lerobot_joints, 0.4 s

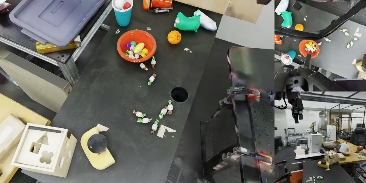R joints -12 -51 -7 -153 -18 109 -12, 288 -157 573, 6 -22 -97, 3 97 -22, 89. Camera 503 243 868, 2 -45 -89, -100 -7 1
{"j1.pos": -12.1, "j2.pos": -51.4, "j3.pos": -6.6, "j4.pos": -153.1, "j5.pos": -17.8, "j6.pos": 108.7, "j7.pos": -11.8, "grip.pos": 100}

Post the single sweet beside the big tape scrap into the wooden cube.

{"j1.pos": -12.8, "j2.pos": -47.2, "j3.pos": -4.9, "j4.pos": -155.2, "j5.pos": -16.6, "j6.pos": 112.8, "j7.pos": -2.7, "grip.pos": 51}
